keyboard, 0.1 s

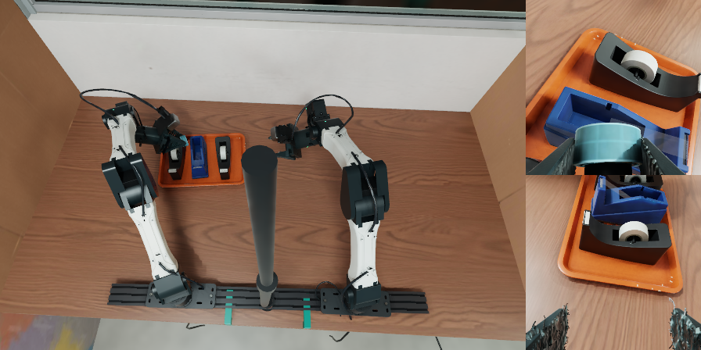R 39 864 562, -87 49 7, -9 -29 95, 59. L -275 890 604, 76 60 24, 41 -16 -90, 37. Camera 1025, 1 88 47, 100 -1 0

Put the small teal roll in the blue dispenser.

R> r2 s1 x1 L> d4 f5 w3 i4 e3 j1 x37
